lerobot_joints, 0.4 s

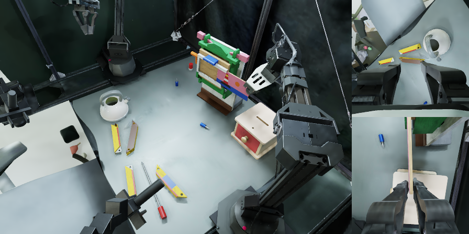R joints -46 -6 8 12 75 126, 234 -166 233, 0 29 -96, 99 12 4, 4. L joints -40 -38 10 -2 89 90, -151 293 366, -34 -35 -88, 58 66 -48, 30. Camera -311 -529 794, 35 55 -76, 84 -55 -1
{"right_j1.pos": -45.7, "right_j2.pos": -6.0, "right_j3.pos": 7.9, "right_j4.pos": 12.1, "right_j5.pos": 75.3, "right_j6.pos": 126.0, "right_grip.pos": 6, "left_j1.pos": -40.1, "left_j2.pos": -38.2, "left_j3.pos": 10.2, "left_j4.pos": -1.9, "left_j5.pos": 88.8, "left_j6.pos": 89.8, "left_grip.pos": 48}

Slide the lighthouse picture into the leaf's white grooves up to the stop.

{"right_j1.pos": -43.7, "right_j2.pos": -4.9, "right_j3.pos": 6.3, "right_j4.pos": 11.5, "right_j5.pos": 74.9, "right_j6.pos": 128.0, "right_grip.pos": 0, "left_j1.pos": -40.1, "left_j2.pos": -38.2, "left_j3.pos": 10.2, "left_j4.pos": -1.9, "left_j5.pos": 88.8, "left_j6.pos": 89.8, "left_grip.pos": 49}
